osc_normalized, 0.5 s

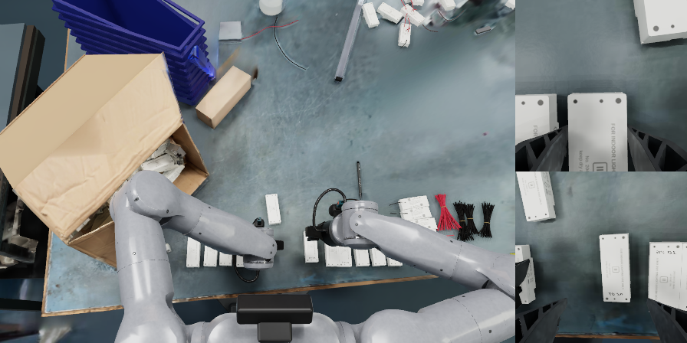R 265 -158 141, 7 17 -98, -3 -98 -17, 58. L 264 14 20, 21 0 -98, 0 -100 0, 39. Camera 50 34 1220, 36 -1 -93, 0 -100 1

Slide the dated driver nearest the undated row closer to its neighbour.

[-0.023, 0.041, -0.023, -0.256, 0.106, 0.086, -0.57, 0.008, 0.026, 0.329, 0.009, -0.006, -0.025, -0.04]
